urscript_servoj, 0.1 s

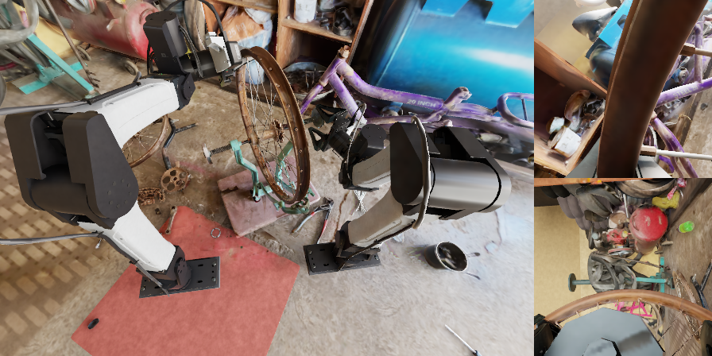R joints -14 92 20 76 -42 95, 377 -211 380, 89 46 4, 2 5 -100, 90. L joints -13 103 83 19 58 52, 447 -19 546, 32 -95 -1, -60 -20 -78, 14. Camera -60 -3 790, 51 -6 -86, -12 -99 0
servoj([-0.2520, 1.6053, 0.3456, 1.3208, -0.7307, 1.6507]) # right
rq_move(22) # right
servoj([-0.2226, 1.7963, 1.4408, 0.3356, 1.0157, 0.9072]) # left
rq_move(218) # left

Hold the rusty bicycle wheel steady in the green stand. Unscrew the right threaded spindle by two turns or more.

servoj([-0.2818, 1.4846, 0.3937, 0.9835, -0.7590, 1.5544]) # right
rq_move(1) # right
servoj([-0.2227, 1.7974, 1.4392, 0.3494, 1.0289, 0.9118]) # left
rq_move(254) # left
